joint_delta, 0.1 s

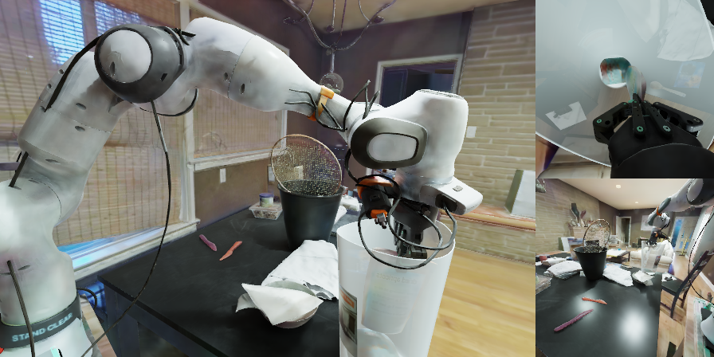R joints -33 31 -14 -85 20 116 3, 537 -471 244, 16 11 -98, 82 54 19, 4. Camera -18 -613 530, 70 68 -21, 70 -71 2

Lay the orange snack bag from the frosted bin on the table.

R508486496510468476503496
